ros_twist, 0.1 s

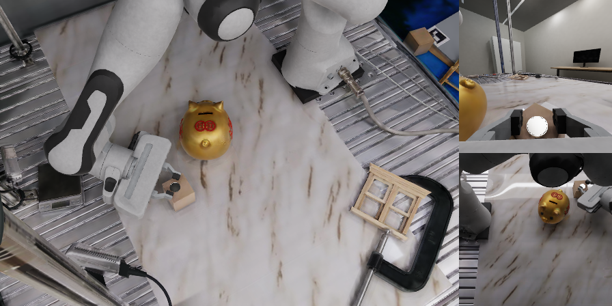R 489 152 74, -69 69 -21, 71 70 0, 36. Camera 576 518 985, -24 -37 -90, -87 48 4

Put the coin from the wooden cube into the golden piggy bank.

twist: {linear: {x: 0.000, y: -0.001, z: -0.019}, angular: {x: 0.00, y: 0.00, z: 0.00}}
gripper: {position: 0.036}
